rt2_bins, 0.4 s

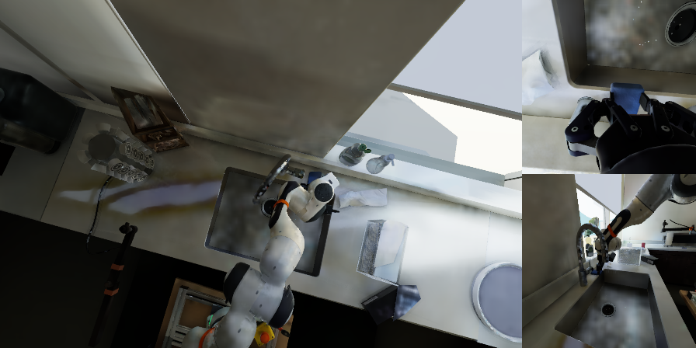R 705 -221 24, 21 -1 -98, -8 100 -3, 51. Camera 449 -28 1356, 19 5 -98, 27 -96 0

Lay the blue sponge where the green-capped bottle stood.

0 128 128 126 128 128 128 225
